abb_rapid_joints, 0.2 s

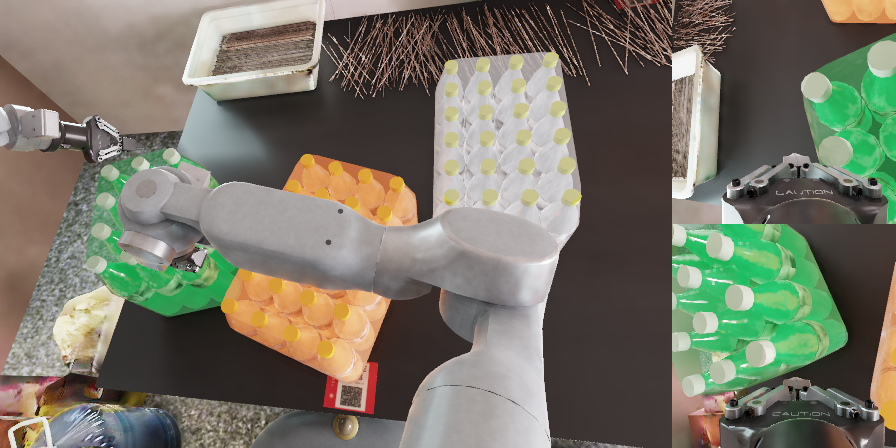R joints -2 80 -48 97 148 0 67, 366 228 259, 7 49 -87, -16 -86 -49, 0. L joints 136 34 -75 -67 -34 -11 32, 635 402 265, 46 -28 -84, -88 -2 -47, 0. Camera 154 -211 858, 43 23 -87, 11 -97 -21
T_ROB_R: MoveAbsJ [-1.7,79.7,-47.8,96.9,147.7,0.2,67.2], vmax, fine, tool0;
T_ROB_R: g_MoveTo 0.0;
T_ROB_L: MoveAbsJ [136.2,34.2,-74.7,-67.3,-33.6,-11.0,31.9], vmax, fine, tool0;
T_ROB_L: g_MoveTo 0.0;

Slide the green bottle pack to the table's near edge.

T_ROB_R: MoveAbsJ [-1.6,79.8,-47.9,96.9,147.7,0.3,67.3], vmax, fine, tool0;
T_ROB_L: MoveAbsJ [136.6,34.1,-74.5,-67.4,-33.4,-11.0,32.4], vmax, fine, tool0;
